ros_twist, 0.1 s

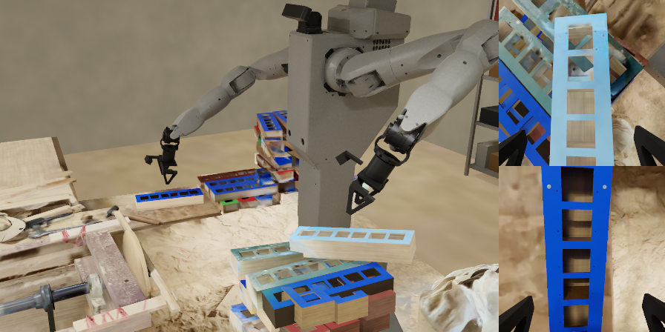R 546 -532 924, 15 -14 -98, -1 -99 14, 89. L 285 689 1261, 39 -24 -89, -70 -70 -12, 89. Camera 955 1766 1819, -32 -88 -34, -94 34 0

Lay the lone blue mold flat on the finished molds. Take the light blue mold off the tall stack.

right_twist: {linear: {x: -0.102, y: -0.044, z: -0.091}, angular: {x: -0.07, y: 0.18, z: -0.04}}
right_gripper: {position: 0.089}
left_twist: {linear: {x: -0.062, y: 0.065, z: -0.010}, angular: {x: 0.01, y: -0.05, z: -0.03}}
left_gripper: {position: 0.089}
